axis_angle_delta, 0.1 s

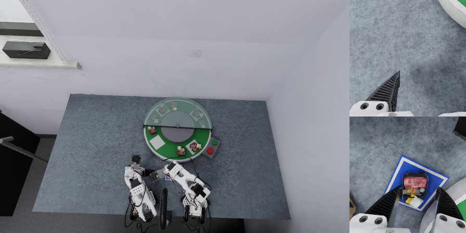R 110 -2 32, 3 -1 -100, 90 43 3, 46. L 126 173 40, 56 28 -78, 9 -96 -28, 113. Camera -82 -7 974, 46 0 -89, 4 -100 2

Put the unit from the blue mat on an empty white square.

right position: -0.8 -0.7 -0.6; rotation: -0.73 0.63 -0.27 1.3; gripper: 6.1
